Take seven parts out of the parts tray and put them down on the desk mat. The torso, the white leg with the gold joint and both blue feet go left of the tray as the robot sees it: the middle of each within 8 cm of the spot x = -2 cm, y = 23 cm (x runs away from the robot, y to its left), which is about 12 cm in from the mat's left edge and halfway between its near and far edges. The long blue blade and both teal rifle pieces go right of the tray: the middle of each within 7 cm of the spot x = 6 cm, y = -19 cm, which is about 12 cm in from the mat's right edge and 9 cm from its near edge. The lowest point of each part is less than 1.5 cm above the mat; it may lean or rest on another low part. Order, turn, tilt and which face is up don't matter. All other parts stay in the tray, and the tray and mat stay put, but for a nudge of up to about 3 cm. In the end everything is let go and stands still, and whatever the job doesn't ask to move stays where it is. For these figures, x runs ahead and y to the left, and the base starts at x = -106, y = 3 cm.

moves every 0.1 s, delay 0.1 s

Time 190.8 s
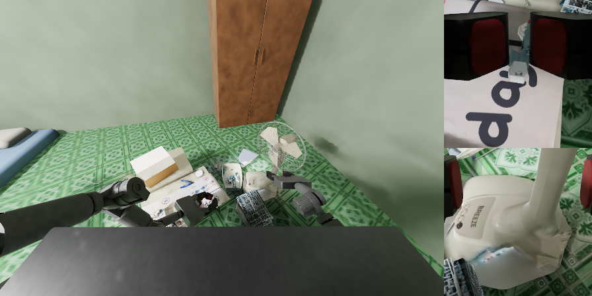C545 R611708391502568573600498500106e617632241 L488735352560557557569500427002e408604294 E500545

L501511499e496512489
L500511499e495512489
L500509499
L500507499
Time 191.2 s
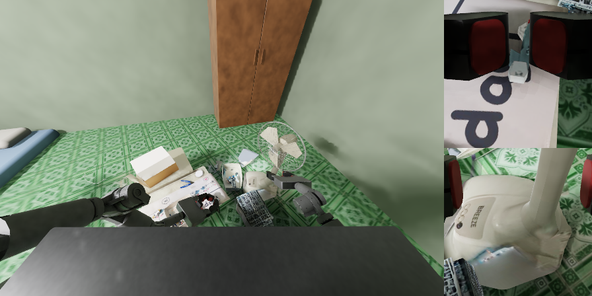C545 R611708391502568573600498500106e617632241 L489739351561556556568500427002e408609290 E500545

L500505500
L500503499
L499501500500501500514
L500500500500501500505
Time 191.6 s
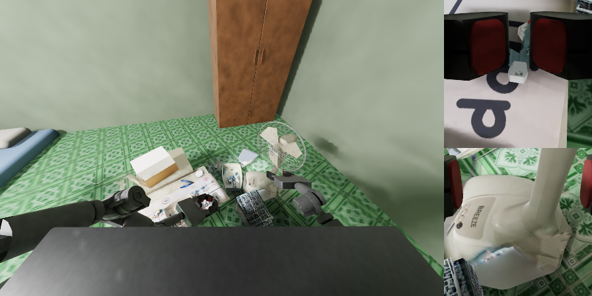C545 R611708391502568573600498500106e617632241 L488741352560557556568500427010e408611289 E500545

L500498500
L500499500500500500508
L500496501500500500521e493499501
L500493500500500500512e492496503
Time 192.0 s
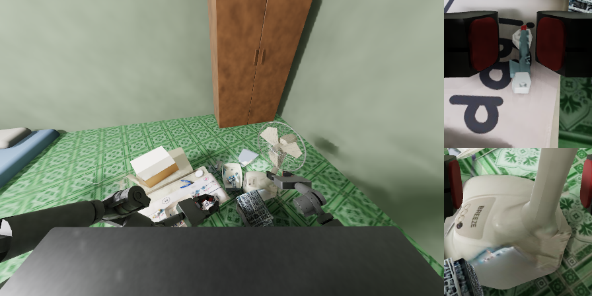C545 R611708391502568573600498500106e617632241 L489740351561557555568499426013e407610289 E500545

L499490501501500500519
L499487501500500500520
L500485501500500500536
L500485502500500500540
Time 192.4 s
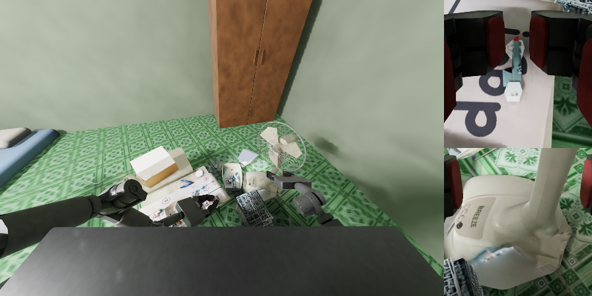C545 R611708391502568573600498500106e617632241 L489736350561557555567499426046e405607292 E500545

L499486501500500500510
L499492501
L499492501500499500536
L500488501500500500540
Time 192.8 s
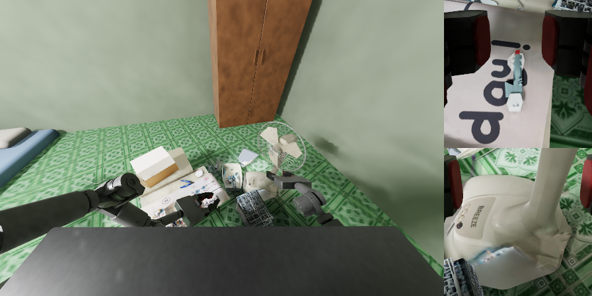C545 R611708391502568573600498500106e617632241 L489732350561557555567499426076e403602296 E500545

L500486501500500500509
L499489501501500500507
L499489501500500500505
L499487501
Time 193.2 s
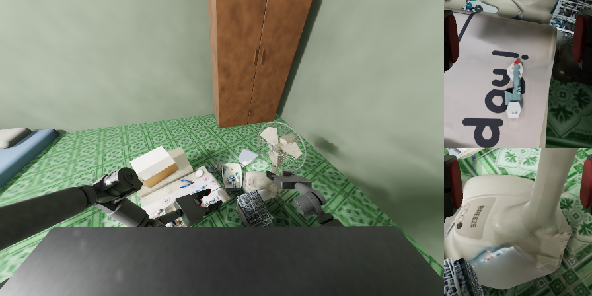C545 R611708391502568573600498500106e617632241 L489727350561557555567499426106e402598299 E500545

L500486501
L500490501
L500496501
hold
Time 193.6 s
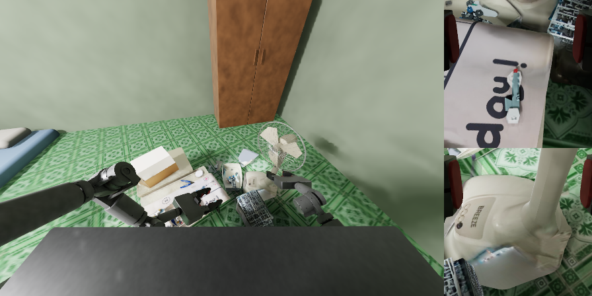C545 R611708391502568573600498500106e617632241 L489722350561557555567499426106e401594301 E500545

hold
hold
L494500499
L488500497499500501500
L489500497
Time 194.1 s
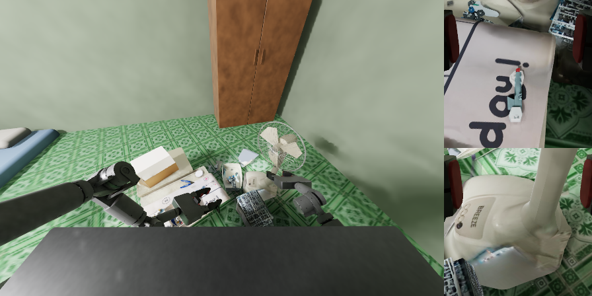C545 R611708391502568573600498500106e617632241 L488722350561557555567499426106e400594301 E500545

L490499497499501502500
L487499496
L486500497499500502500
L487500496
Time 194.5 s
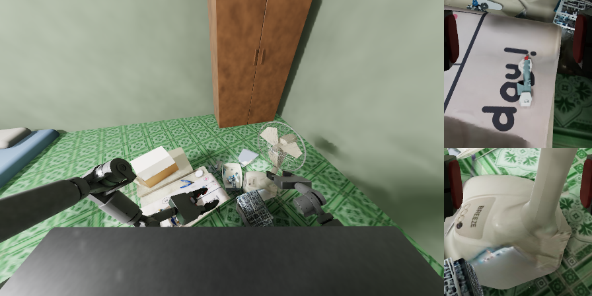C545 R611708391502568573600498500106e617632241 L482722349560559554567500426106e398591303 E500545

L487500496499500501500
L486500496498501501500
L486499497498501502500
L487499497
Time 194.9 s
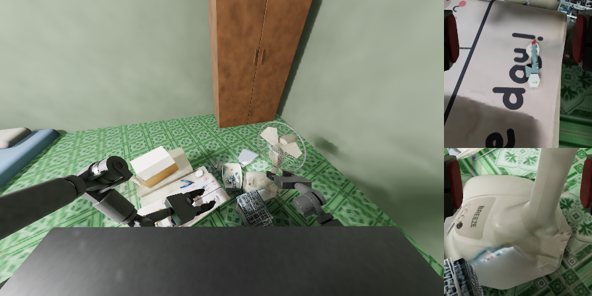C545 R611708391502568573600498500106e617632241 L477721347559562552567499425106e395588304 E500545

L487500496499500501500
L486500496499500502500
L486500496
L486500496499500501500
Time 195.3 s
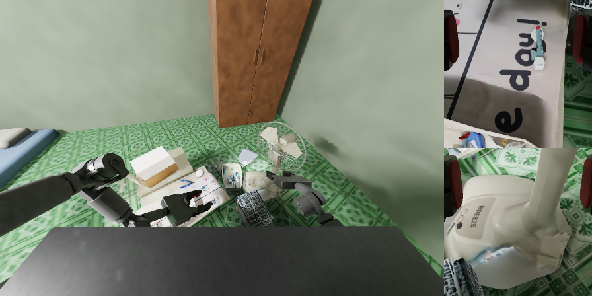C545 R611708391502568573600498500106e617632241 L471722345558564551566500425106e392585305 E500545

L485500496498500502500
L487500496
L487500496499501502500
L487500496
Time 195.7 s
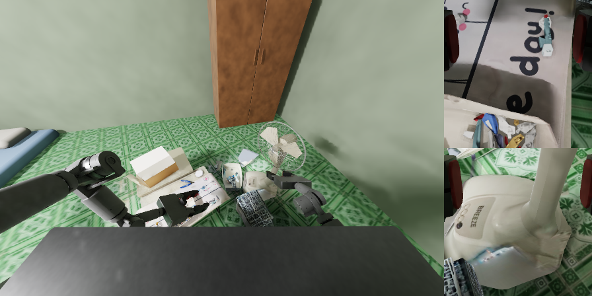C545 R611708391502568573600498500106e617632241 L465721343557566550566500425106e390583305 E500545

L486500496498500501500
L486500496498500502500
L487499497
L487499496499500501500
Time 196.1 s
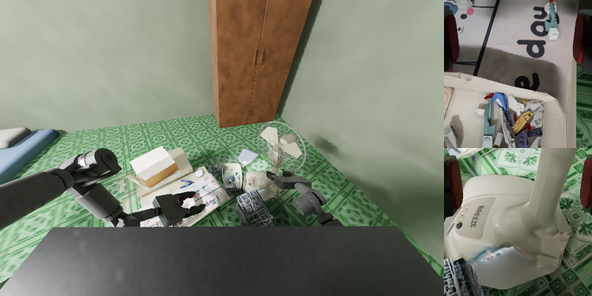C545 R611708391502568573600498500106e617632241 L460721342555568548565500424106e387580306 E500545

L486500495498501501500
L486500496498501502500
L486500496
L486500496499500502500
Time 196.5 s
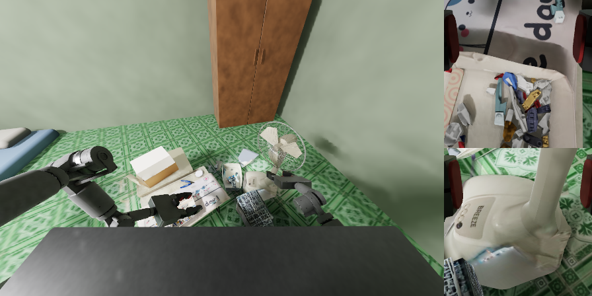C545 R611708391502568573600498500106e617632241 L454721340554571546565500424106e385577306 E500545

L486500496
L487500496498500501500
L488499496
L493499498499500501500
